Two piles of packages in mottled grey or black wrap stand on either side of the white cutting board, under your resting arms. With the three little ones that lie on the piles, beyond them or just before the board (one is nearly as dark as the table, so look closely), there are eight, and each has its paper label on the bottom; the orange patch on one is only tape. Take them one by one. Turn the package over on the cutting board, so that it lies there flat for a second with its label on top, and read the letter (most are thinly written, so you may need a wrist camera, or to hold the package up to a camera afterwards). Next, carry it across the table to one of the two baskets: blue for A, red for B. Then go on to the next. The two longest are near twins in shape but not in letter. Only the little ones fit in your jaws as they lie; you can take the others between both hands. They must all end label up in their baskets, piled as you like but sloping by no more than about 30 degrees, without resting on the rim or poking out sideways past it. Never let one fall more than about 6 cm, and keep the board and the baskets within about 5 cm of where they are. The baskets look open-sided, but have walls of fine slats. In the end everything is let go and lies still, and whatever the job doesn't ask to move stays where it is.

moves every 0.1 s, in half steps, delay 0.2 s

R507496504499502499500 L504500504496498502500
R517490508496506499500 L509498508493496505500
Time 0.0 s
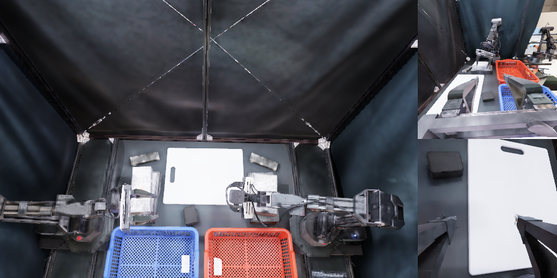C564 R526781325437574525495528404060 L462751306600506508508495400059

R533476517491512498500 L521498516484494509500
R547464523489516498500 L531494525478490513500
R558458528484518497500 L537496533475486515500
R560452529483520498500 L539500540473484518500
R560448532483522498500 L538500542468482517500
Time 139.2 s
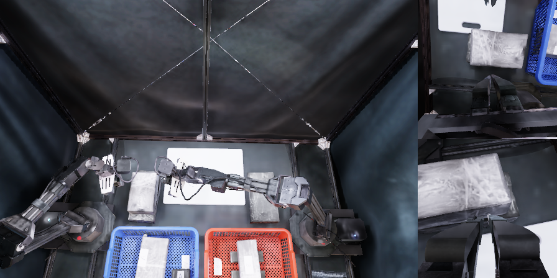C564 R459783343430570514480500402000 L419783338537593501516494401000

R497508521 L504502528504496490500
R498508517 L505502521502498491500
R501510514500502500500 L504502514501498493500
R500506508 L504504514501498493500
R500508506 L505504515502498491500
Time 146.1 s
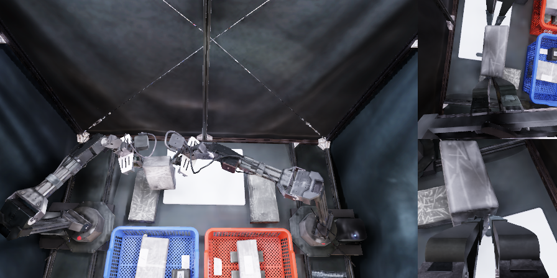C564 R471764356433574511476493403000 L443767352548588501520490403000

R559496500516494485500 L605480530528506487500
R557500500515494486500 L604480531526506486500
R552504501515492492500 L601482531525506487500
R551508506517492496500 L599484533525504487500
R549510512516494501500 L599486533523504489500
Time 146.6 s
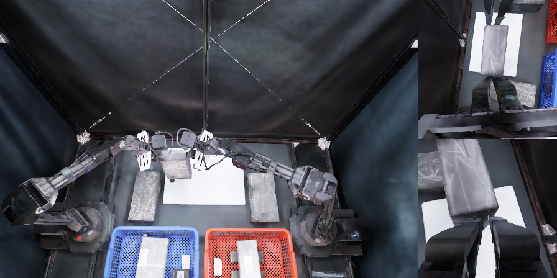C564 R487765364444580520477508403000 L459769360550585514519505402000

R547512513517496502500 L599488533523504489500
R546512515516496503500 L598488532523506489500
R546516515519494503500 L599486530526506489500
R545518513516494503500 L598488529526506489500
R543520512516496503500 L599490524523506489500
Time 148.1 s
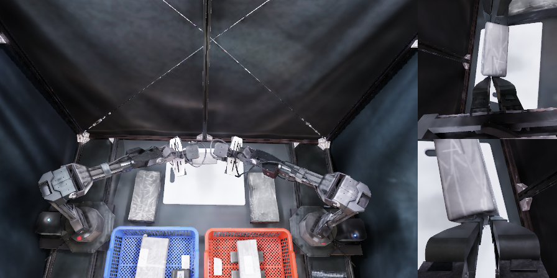C564 R516779366445577532480526405000 L488784364552580528517523404000

R484564392476480497500 L523520408483518495500
R485568397476480497500 L522524412483518492500
R488576411476484497500 L524534422484516494500
R491580420476486497500 L526540426483516492500
R492584434480488498500 L526544438488514492500
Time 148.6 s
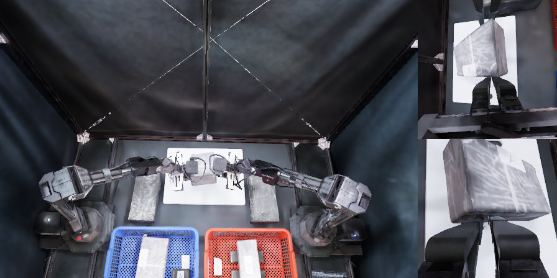C564 R515788350443581515492513401000 L487795348552585510506508400000

R491584444483492498500 L526546448491510492500
R499578453489496498500 L520540459495506493500
R504568460493498496500 L512536465498504496500
R520552472494500495500 L497520476
R536542478494500495500 L482508487501502499500
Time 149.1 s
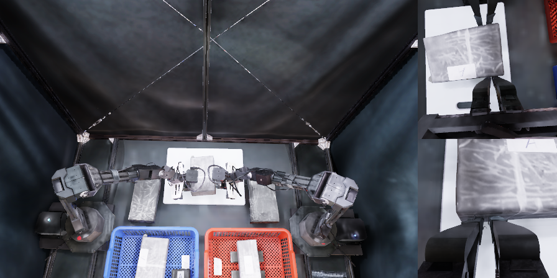C564 R515803342443582503498503400000 L487808340553585499500499400000

R543530501494500495500 L476500508
R539520522494500495500 L478490531
R532516524494502495500 L485486532
R522516520496502496500 L492486533
R514516518 L502486528
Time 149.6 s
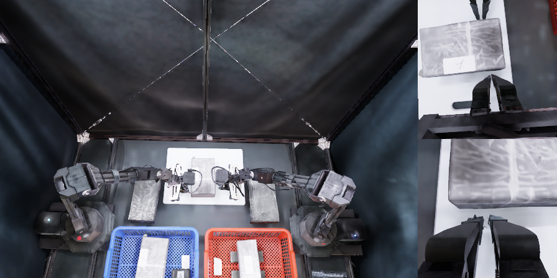C564 R520808344444583502499502400000 L483812341552585498499498400000

R507512519 L505484534
R505510521 L507484531
R505512515 L509484526
R506512508 L508484518
R506512505 L507484519
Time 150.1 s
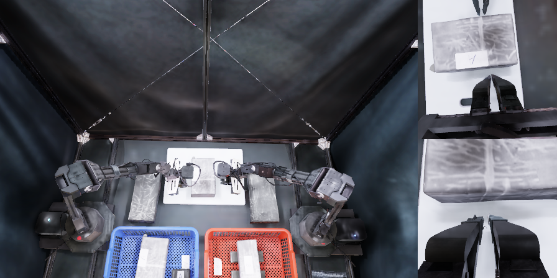C564 R521808349444583502498502400000 L482812347552585498499498400000

R505510510 L508484521
R506512508 L507486522
R505512507 L505484521
R506512503 L506484514
R505512497 L506484508
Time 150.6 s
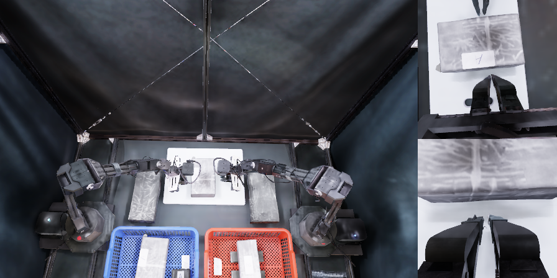C564 R521808353444583502498502400000 L482812350552585497499497400000

R505512494 L507484507
R504510496 L506486505
R504510493 L506484505
R504508496 L506484505
R503506497 L506486505
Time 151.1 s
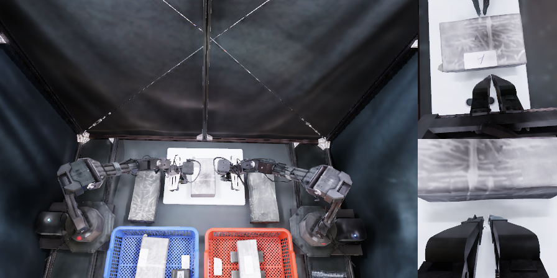C564 R521809353445583502498501400000 L482812351552585497499498400000

R501504496 L503488503
R501504499 L503490503
R501504499 L503494500
hold
hold
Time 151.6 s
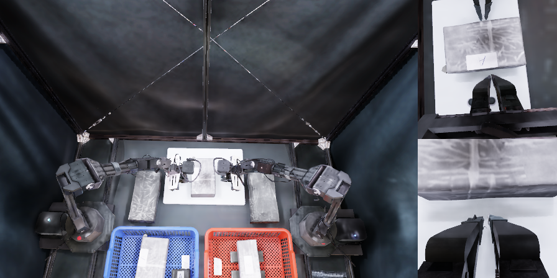C564 R522809353445584501499501400000 L483811351553585498499499400000

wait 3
R493500505500498500500 L504500501
R486500509500494500500 L506500505500496500500
R471498517500492500500 L512502505500494500500
R457492521501490501500 L520500507499492499500
R455488514503492503500 L524502500500494500500
R456484504502494504500 L531502493500498500500
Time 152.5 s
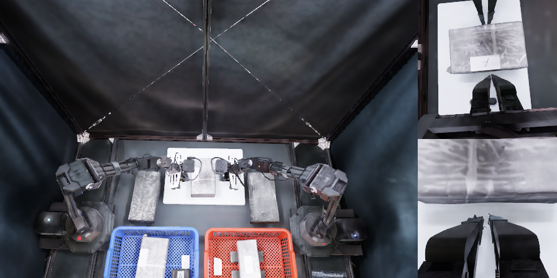C564 R519810354446584499502500400000 L484809353554584501502500400000

R466484496502496504500 L526500489501502499500
R468478490503496505500 L523498486
R468466488503496505500 L520484483
R468454485502496507500 L520472480
R462434471503496508500 L512454468501504496500
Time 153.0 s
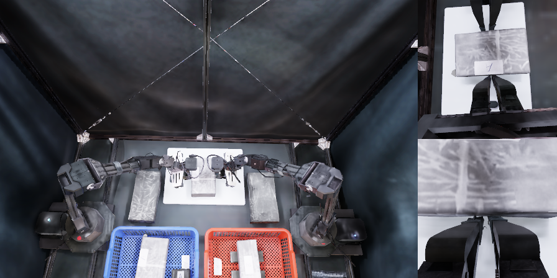C564 R516810356446584498504500400000 L487808354554584503505500400000

R457420458503496508500 L508436459503506494500
R449412443506494508500 L498432442503506494500
R442412429506494508500 L492436425501506496500
R441414422505494510500 L487440419500506497500
R441414422505494510500 L488440417500506497500
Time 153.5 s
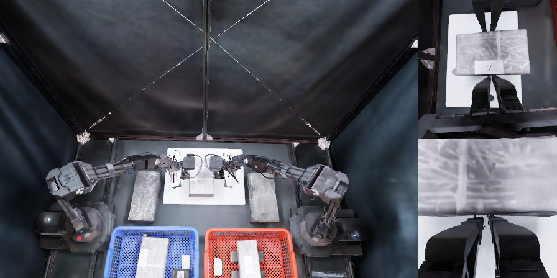C564 R513801352446584499501499400000 L484799351555584504506500400000

R441416422505494510500 L487444416501506499500
R439416421505494510500 L487446416501508499500
R439420415505494510500 L485450414501508499500
R439420415503494511500 L485452414500506497500
R439424415503494511500 L484456413499508499500
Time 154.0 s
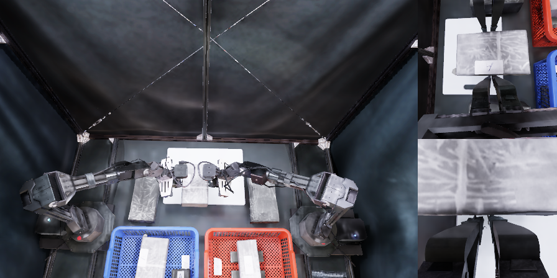C564 R506790339446584499501499400000 L478787338554584504506500400000

R437424414503494511500 L484460413500508500500
R437426414505494512500 L482464412500508500500
R437430411505494512500 L481468410501506499500
R437432414504496514500 L481472410500506497500
R436434413504496514500 L481474413500508497500
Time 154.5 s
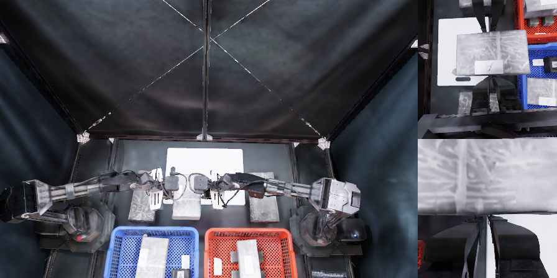C564 R499782324447585498501499400000 L470779322552585503506500400000

R437440414501496514500 L481480413499508499500
R436448416502496513500 L480486415500506500500
R436454416502498513500 L477492415500506500500
R436460416502498513500 L477494415500508500500
R437460417501498514500 L477500418500508500500
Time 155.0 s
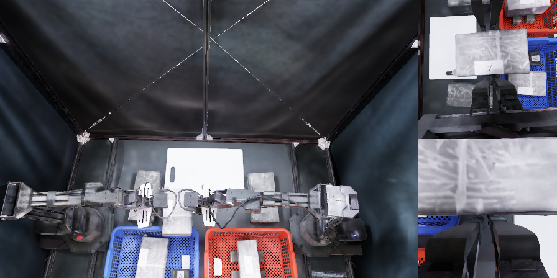C564 R491776307446584498502499400000 L462773305551586502505499400000

R439464421501500511500 L477502420503506500500
R439468424501500511500 L477506420503506500500
R439472424502500513500 L477508423503506500500
R439474427501500514500 L478512426503506500500
R440478430501500511500 L478514429506506500500
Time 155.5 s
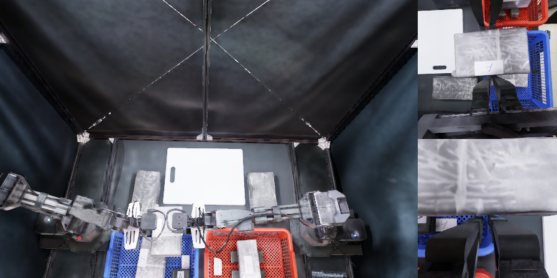C564 R483775289446584498502499400000 L454773288550587500504497400000

R441476434501500514500 L477516433506506500500
R446476441501502514500 L481516443507504498500
R455478460501502514500 L489516458508504500500
R459476468499502516500 L494516468510504498500
R463476475499502516500 L497516473508502500500
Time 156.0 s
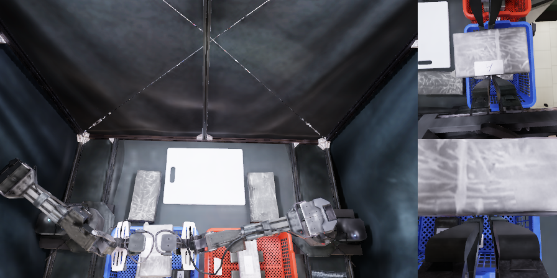C564 R475777274445583498502499400000 L446774272549587498502496400000

R465472474499500516500 L497516476508504500500
R468472482501500514500 L500514482508504500500
R469470483501500514500 L502512486508502500500
R472468489501500514500 L505512491508502500500
R475470489499500513500 L507510490507502498500
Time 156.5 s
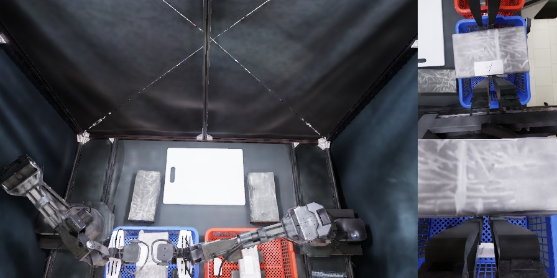C564 R471778268443582498501499400000 L443776266549587498501497400000

R474468487499500513500 L507510490507502498500
R474470484499500513500 L505510488507500498500
R475470489499500513500 L507510490508502500500
R478466491499500513500 L510506495507502498500
R481466497499500513500 L513504501508502497500
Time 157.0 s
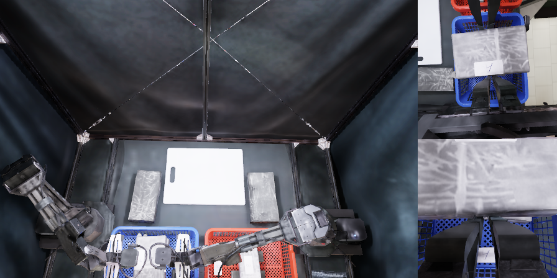C564 R469779265441581499501499400000 L441777263548588498502497400000

R483466498498500511500 L513504501507500498500
R483466498498500511500 L514504502507500498500
R483466501499500510500 L514504502507500498500
R483466501499500510500 L514504502505500497500
R483466501499500510500 L514504502505500497500
